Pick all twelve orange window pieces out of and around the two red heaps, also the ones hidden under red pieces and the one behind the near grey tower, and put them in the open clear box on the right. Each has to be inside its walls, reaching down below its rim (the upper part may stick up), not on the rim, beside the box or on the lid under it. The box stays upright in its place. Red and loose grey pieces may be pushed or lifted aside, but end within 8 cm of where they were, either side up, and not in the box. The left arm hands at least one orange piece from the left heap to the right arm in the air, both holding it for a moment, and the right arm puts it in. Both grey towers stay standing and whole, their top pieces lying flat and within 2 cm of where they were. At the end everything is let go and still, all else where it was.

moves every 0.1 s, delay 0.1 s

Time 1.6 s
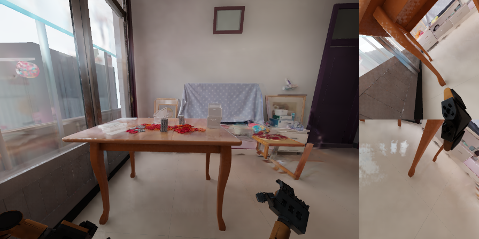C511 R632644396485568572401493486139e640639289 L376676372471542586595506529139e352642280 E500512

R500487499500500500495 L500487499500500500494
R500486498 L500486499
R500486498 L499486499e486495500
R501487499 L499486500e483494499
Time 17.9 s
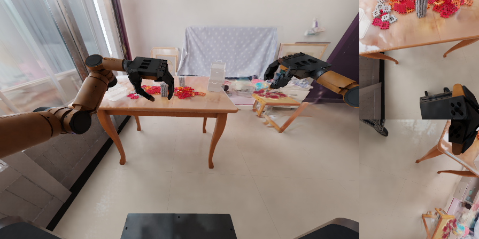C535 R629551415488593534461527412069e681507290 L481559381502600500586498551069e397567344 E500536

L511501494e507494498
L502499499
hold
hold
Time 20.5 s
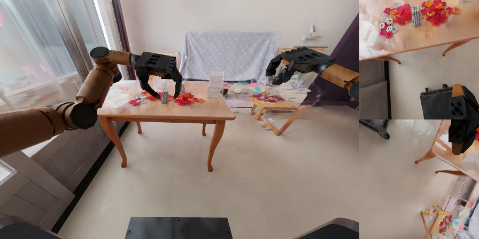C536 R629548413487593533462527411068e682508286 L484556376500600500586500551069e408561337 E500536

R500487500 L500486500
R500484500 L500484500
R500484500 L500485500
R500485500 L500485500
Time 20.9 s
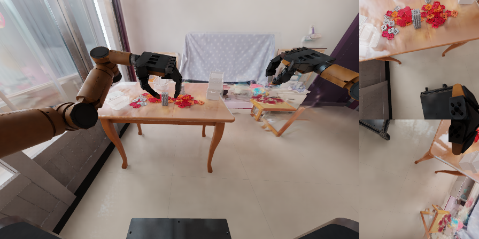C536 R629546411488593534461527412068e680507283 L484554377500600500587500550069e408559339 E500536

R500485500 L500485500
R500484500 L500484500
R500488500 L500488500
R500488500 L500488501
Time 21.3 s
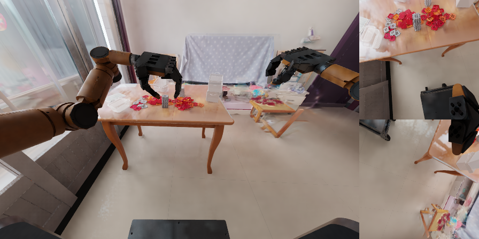C536 R627546413488593534461527412068e678507285 L481554378500600500587500550069e406559340 E500536

R500486500 L500486500
R500484500 L500484500
R500485501 L500485500
R500485501 L500485500e505485498
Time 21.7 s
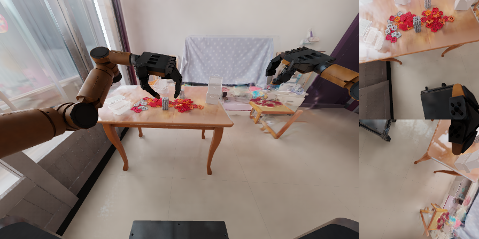C535 R630545418488593534461527412068e681506290 L485553383500600500587500550069e410558345 E500536

R500485500 L500485500e505485498
R500484500 L500484500
R500488500 L500488500
R500488500 L500488500
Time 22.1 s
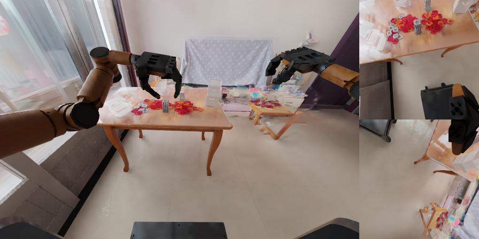C536 R633543410488593534461527412068e684503282 L487551376500600500587500550069e413555337 E500536

R500486500 L500486500
R500484500 L500484500
R500485500 L500485500
R500485500 L500485500
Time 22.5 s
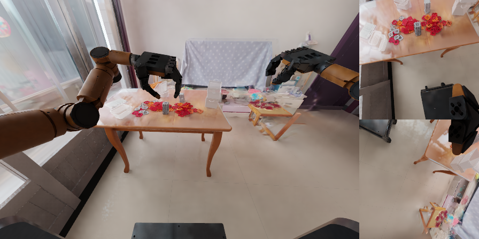C536 R628547412488593534461527412068e680508284 L483555377500600500587500550069e409560338 E500536

R500485500 L500484500
R500485500 L500484500
R500488500 L500488500
R500488500 L500488500
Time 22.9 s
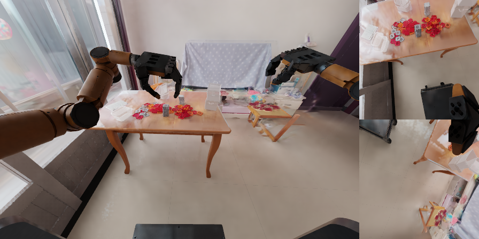C536 R627545410488593534461527412068e678505283 L482553376500600500587500550069e408557337 E500536

R500486500 L500487500
R500485500 L500484500
R500485500 L500485500
R501485500 L500484500
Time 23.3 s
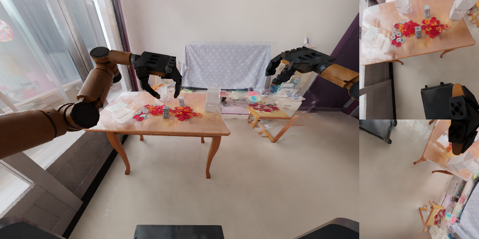C536 R629546413488593534461527412068e680506286 L484554379500600500587500550069e410558340 E500536

R501484500 L500484500
R500484500 L500485500
R500488500 L500489500
R500488500 L500488500
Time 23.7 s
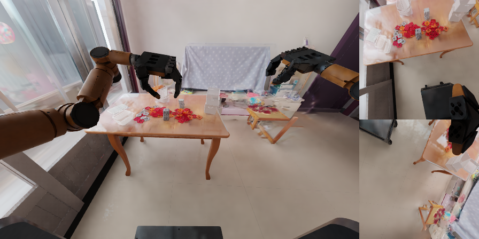C536 R630545414488593534461527412068e681506286 L484553379500600500587500550069e411557340 E500536

R500486500 L500486500
R500485500 L500484500
R500485500 L500485500
R500485500 L500485500
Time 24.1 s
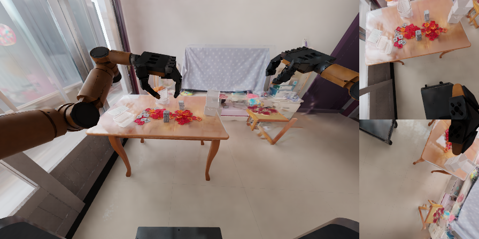C536 R628549412488593534461527412068e678510284 L482557377500600500587500549069e408561339 E500536

R500485501 L500484500
R500485501 L500484500
R500488500 L500488500
R500494500 L500494500
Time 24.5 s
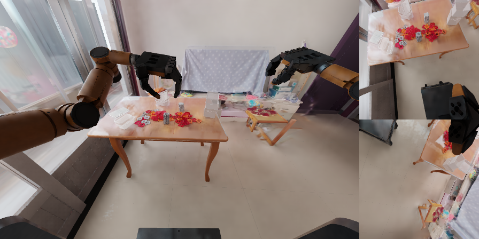C536 R630547410488593534461527412068e681508283 L484555375500600500586500550069e411560336 E500536

R500498500
hold
hold
L503509502e499505500
L511534507501502500500e497519500
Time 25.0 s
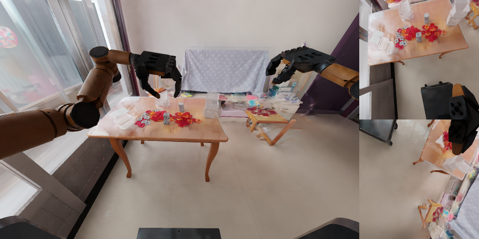C536 R630547410488593534461527412068e681508283 L485557375500600500587500550069e410564336 E500536

L518565512502503499500e493537499
L519592511501503499500e488551496
L516612507e484558492
L509620502498499501500e482558488
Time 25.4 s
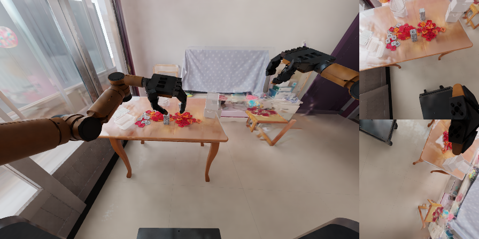C536 R630547410488593534461527412068e681508282 L493593380503600504588496547069e406580334 E500536

L500615496496497502500e481552485
L494595493496497502500e483539486
L494559494497498502500e489523491
L497522496e496509496
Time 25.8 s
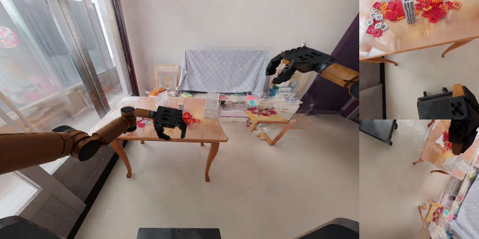C536 R629547410488593534462527412068e681508283 L492632379500600500587500550069e400596329 E500536

L499504499
hold
hold
hold
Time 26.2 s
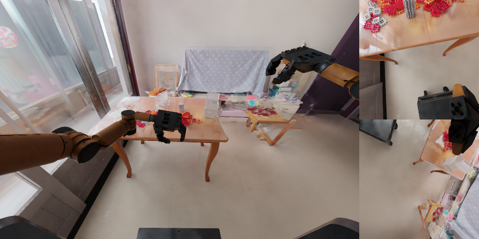C536 R630547410488593534461527412068e681508283 L492633379500600500586500550069e400598329 E500536

B505501501
B510501501
B515502501
B519503502
B520504502
B521504502
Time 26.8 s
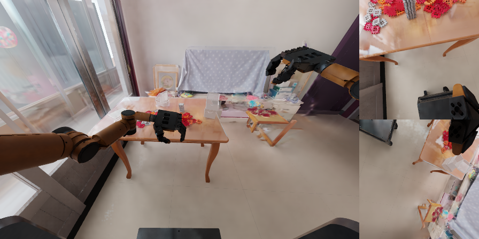C536 R630545411488593534461527412068e680506283 L492631381500600500587500550069e399596331 E500536

B521504502
B521504502
B521505502
B521505503
